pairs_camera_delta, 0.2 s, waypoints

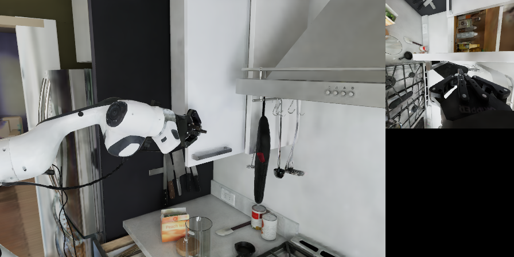R 33 9 934, 65 13 74, 25 -97 -5, 0. Camera 835, 0 -98 -21

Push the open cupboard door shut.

position x=+6 y=+21 z=+19 rotation rx=-1.5 ry=-0.5 rz=+0.8
